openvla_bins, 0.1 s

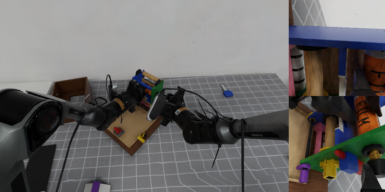R 73 10 601, -29 -36 89, 43 -88 -22, 22. L 0 -28 643, 65 -45 61, 9 -76 -65, 28. Camera 597, -3 -66 -75

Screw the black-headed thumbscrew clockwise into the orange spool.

128 128 128 139 134 121 0 128 128 128 128 128 128 0
